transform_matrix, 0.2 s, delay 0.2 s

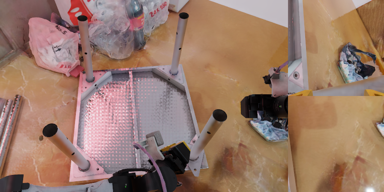R 277 -359 304, 45 0 -89, -1 -100 -1, 94. L 190 -111 225, 78 -57 -27, -10 -54 84, 38. Camera -17 -5 831, 54 0 -84, 0 -100 0
right matrix: 0.892 -0.013 0.451 0.277 -0.017 -1.000 0.004 -0.359 0.451 -0.011 -0.892 0.304; gripper: 0.094
left matrix: 0.621 -0.099 0.778 0.190 0.625 -0.537 -0.567 -0.111 0.473 0.838 -0.272 0.225; gripper: 0.038

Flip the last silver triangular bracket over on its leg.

right matrix: 0.892 -0.013 0.453 0.277 -0.016 -1.000 0.004 -0.359 0.453 -0.011 -0.892 0.304
left matrix: 0.487 -0.026 0.873 0.157 0.839 -0.266 -0.476 -0.136 0.244 0.964 -0.107 0.193
